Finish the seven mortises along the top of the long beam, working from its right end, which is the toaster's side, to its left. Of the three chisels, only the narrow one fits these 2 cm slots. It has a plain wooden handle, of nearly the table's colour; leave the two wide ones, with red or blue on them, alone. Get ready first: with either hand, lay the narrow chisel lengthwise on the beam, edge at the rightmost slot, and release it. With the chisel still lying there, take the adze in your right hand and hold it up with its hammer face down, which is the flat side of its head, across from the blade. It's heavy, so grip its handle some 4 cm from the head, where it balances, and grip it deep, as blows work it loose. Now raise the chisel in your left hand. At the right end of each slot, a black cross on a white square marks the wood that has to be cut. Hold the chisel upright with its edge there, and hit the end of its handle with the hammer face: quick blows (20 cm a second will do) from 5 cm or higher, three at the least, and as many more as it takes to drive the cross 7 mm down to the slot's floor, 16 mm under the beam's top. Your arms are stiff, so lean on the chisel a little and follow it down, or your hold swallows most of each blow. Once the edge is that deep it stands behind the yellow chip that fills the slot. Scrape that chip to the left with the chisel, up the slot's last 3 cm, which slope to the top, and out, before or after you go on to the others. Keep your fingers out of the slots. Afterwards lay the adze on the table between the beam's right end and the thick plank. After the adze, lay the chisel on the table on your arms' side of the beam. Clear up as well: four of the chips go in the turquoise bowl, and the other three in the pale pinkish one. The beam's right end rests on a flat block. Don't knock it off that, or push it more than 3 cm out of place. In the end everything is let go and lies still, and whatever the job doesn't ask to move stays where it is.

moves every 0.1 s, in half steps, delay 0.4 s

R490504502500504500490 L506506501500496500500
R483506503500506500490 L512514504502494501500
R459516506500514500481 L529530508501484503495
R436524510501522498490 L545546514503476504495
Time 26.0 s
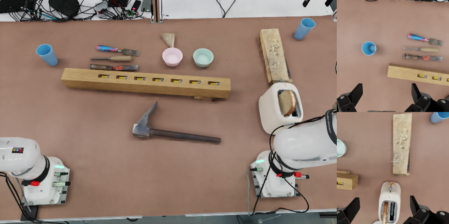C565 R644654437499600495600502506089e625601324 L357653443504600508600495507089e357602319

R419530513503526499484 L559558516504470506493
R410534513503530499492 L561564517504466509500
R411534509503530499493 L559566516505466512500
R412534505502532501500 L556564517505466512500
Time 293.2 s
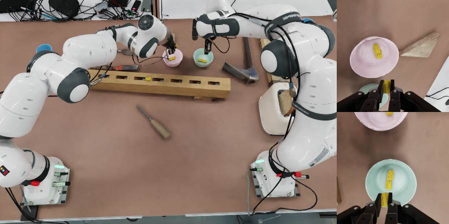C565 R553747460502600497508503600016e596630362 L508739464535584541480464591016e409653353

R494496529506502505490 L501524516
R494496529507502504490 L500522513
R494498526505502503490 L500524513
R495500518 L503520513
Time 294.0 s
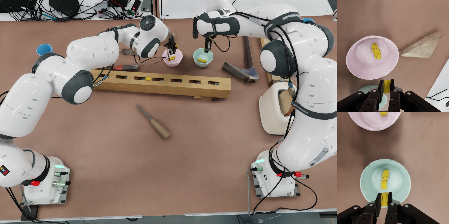C565 R554747463500600499509501600016e596631363 L509742465534585541480464591016e410657354

R499498497 L499494497
R499498497 L497496496
L497500496
R502498496 L497500496
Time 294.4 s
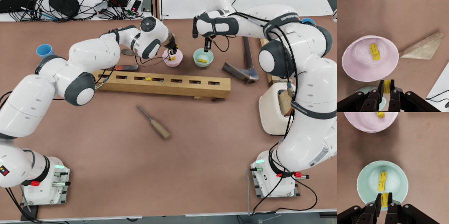C565 R553748464500600500509500600016e595632363 L510744467535584541478464591016e410661355

R502498496 L497500496
R502498496 L497500496
R502498496 L497500496
L497500496
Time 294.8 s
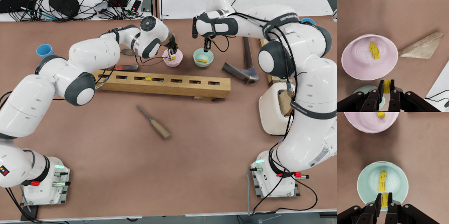C565 R553747464500600500509500600016e595632363 L510743467535584541478465591016e410661355

L497500496
L497500496
L497500496
L497500496
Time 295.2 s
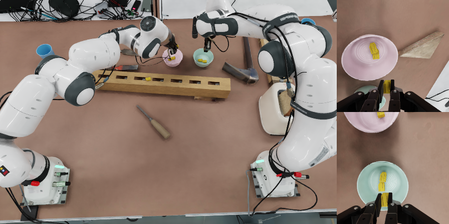C565 R553747464500600500509500600016e595632363 L510744467535584541479464591016e410661355

L497498496
L497498496
L497498496
hold
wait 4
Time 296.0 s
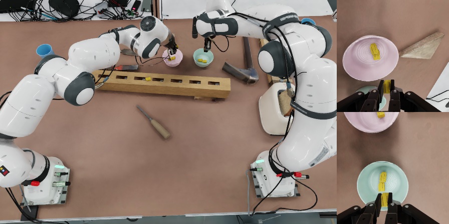C565 R553747464500600500509500600016e595632363 L510744466535584541479465591016e410660355

hold
hold
hold
hold
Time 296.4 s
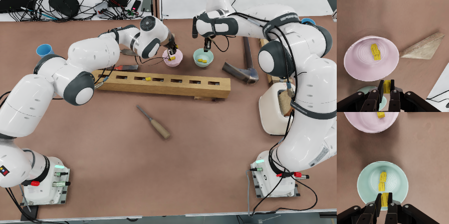C565 R553747464500600500509500600016e595632363 L509744466535585541479465591016e410659354

hold
hold
R499510502 L500510500
R499518502 L497520496497500501490
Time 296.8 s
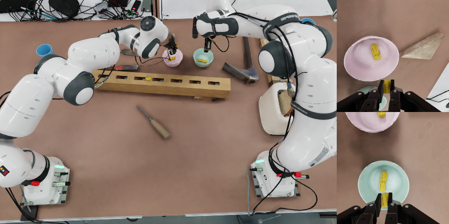C565 R553747464500600500509500600016e595631363 L509744466535584541479465591016e410659354

R499538502 L495538493496500503490
R498554504 L491552491496500504490
R496568507 L489564490494500504490
R496576512 L489570490494500504490
R493568514 L492560494496500504490
R493556514 L495548497
R492536516502500501514 L499528502499500502514
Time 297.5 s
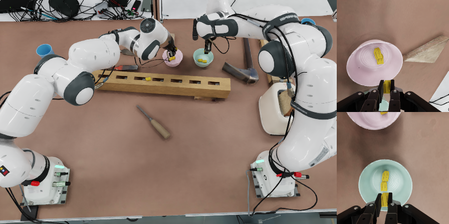C565 R554750462500600499509501600016e595632363 L508748465534586539479466592016e410660355

R492520516504500502505 L504514506500500500505
R491510518504500502505 L505506507500500500505
R491508518 L504504509
R492510516 L504504509
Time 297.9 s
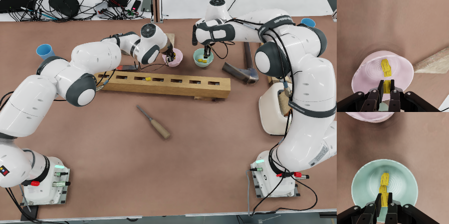C565 R554759462501600499509501600016e594635365 L506756462531588537480468593016e411662355

R492510516 L504504509
R493510514 L504504509
R494510512 L505504507
R495508511 L504504506
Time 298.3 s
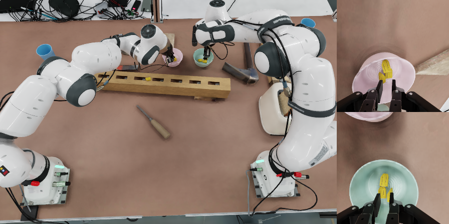C565 R554760462500600499509501600021e594636366 L506757462531588536480469593021e411663355

R496504507 L503502504
R498502504
hold
R501496498500500500506 L498498499500502500507
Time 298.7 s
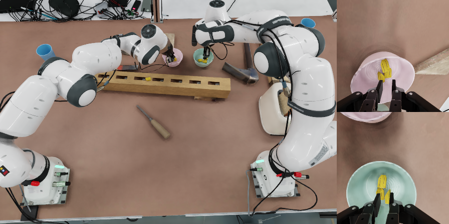C565 R553761463500600500509500600021e594637366 L507757463531588537480468593021e411664355

R501496498498500499506 L498498499500502500507
R502478496498500499506 L502482501501500498506
R502462496 L506464505504500497500
R501438494 L513436509505500494500
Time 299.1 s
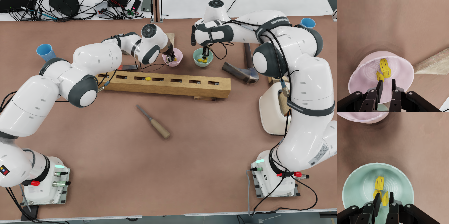C565 R553761464500600500509500600021e593638367 L507758463531588537480468593021e411666356

R503416490 L516416513508500493500
R493412478 L497412501504502496504
R482416469 L478418491503504499500
R466432456 L447436471497508505508
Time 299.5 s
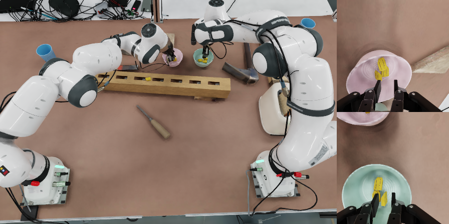C565 R552760465499600501509499600027e593637366 L507756465532587538480467592027e411665356

R453448447 L425450453495510511500
R448460440 L409458441491512513508
R447464437 L403458431490512515500
R451464437 L401458425490514515508
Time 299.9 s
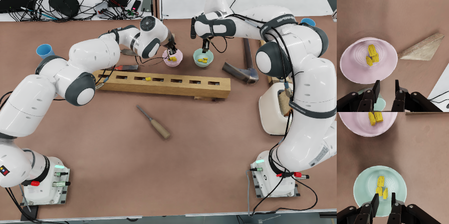C565 R550748465499600501509499600027e594633364 L508744468535585541480464591032e410660355

R453462438 L398458422490514515500
R456460437 L398458422490514515507
R456460437 L397458421490512515500
R456460437 L398458422490512515507
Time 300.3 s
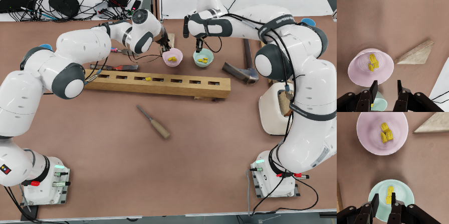C565 R539743460499600501508499600027e591631360 L498738465532587537487465593040e404648354

R455460439 L398458422490512515505
R456460440 L398460422490512515507
R456462442 L399462424493512514500
R455470443 L397468425491508513500
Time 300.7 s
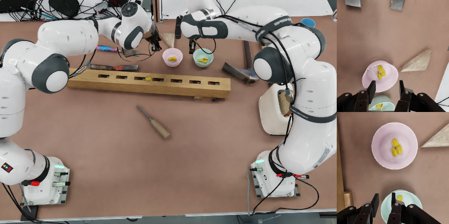C565 R529738454499600501509499600027e588629357 L486732459529590532495468595047e397635351

R453478447 L397474425489506512500
R452484449 L394478426487502512500
R451488451 L396480427488502510500
R450490452500500496505 L396480427488500510506
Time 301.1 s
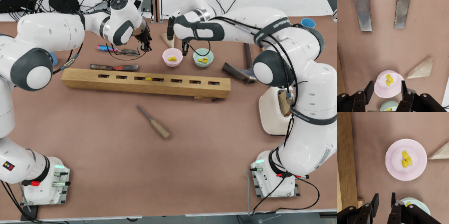C565 R520733446498600500509500600027e585627353 L473726453524593527503471596054e390625346

R448490456500500496505 L396480427488500510506
R449492459500500496506 L397480425487500509507
R448494460 L396480427488500510500
R447498464501500494500 L397480430488500510500
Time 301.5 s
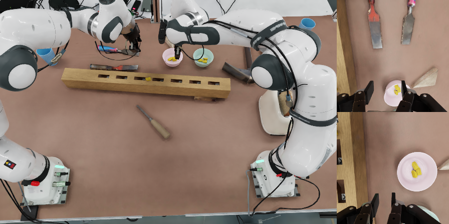C565 R510732439498600500509501600027e583626351 L460723448519596522506476597055e384618341

R444500465501500494500 L397480430489498508500
R443502467501500494500 L397480430489498508500
R443502467503500495500 L394480431489498508500
R444500469504500493500 L394480431488498510506
